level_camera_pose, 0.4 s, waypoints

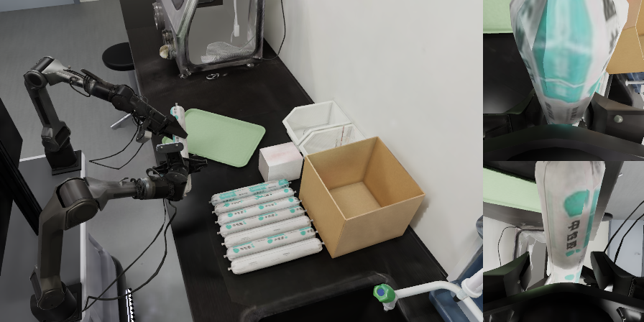R -191 856 882, -7 39 92, -99 7 -10, 67. L -199 825 952, 76 63 -14, 52 -72 -46, 38. Camera 1039, 0 70 71, 100 0 0
R452714470493539592401507490067 L450706488576563486552428454038

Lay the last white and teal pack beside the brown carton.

R451716476494539592401508490068 L450706488576563486552428454027
